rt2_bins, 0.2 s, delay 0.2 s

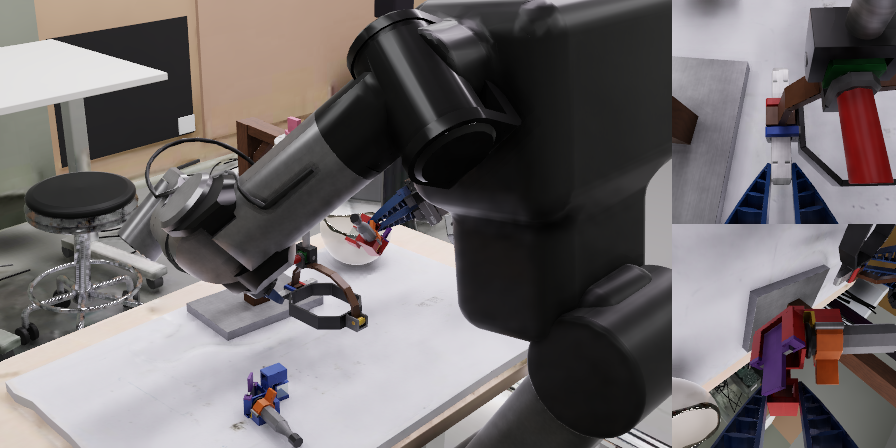R 422 -202 141, 55 67 -51, -19 69 70, 22. L 418 42 89, 0 -71 -71, -100 0 0, 14. Camera -554 884 768, 65 -65 -40, -71 -70 0

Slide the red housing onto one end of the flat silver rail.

0 131 126 133 147 140 109 255 128 128 128 128 128 128 255
